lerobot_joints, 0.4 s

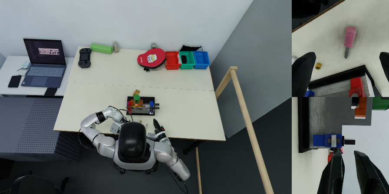R joints 31 -40 26 -31 -71 6 -17, 225 -108 98, 90 44 -1, -1 3 100, 16. L joints -57 58 -58 -21 24 -61 -79, 201 93 72, 5 -13 -99, 49 87 -8, 81. Camera -155 -40 1126, 48 0 -88, 3 -100 2
{"right_j1.pos": 30.9, "right_j2.pos": -40.1, "right_j3.pos": 25.8, "right_j4.pos": -30.7, "right_j5.pos": -71.1, "right_j6.pos": 5.6, "right_j7.pos": -17.2, "right_grip.pos": 19, "left_j1.pos": -56.9, "left_j2.pos": 57.9, "left_j3.pos": -57.8, "left_j4.pos": -21.0, "left_j5.pos": 24.3, "left_j6.pos": -60.8, "left_j7.pos": -79.0, "left_grip.pos": 99}

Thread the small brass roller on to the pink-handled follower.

{"right_j1.pos": 30.9, "right_j2.pos": -40.1, "right_j3.pos": 25.8, "right_j4.pos": -30.7, "right_j5.pos": -71.1, "right_j6.pos": 5.6, "right_j7.pos": -17.2, "right_grip.pos": 18, "left_j1.pos": -58.3, "left_j2.pos": 60.0, "left_j3.pos": -62.4, "left_j4.pos": -25.7, "left_j5.pos": 33.1, "left_j6.pos": -59.8, "left_j7.pos": -73.8, "left_grip.pos": 100}
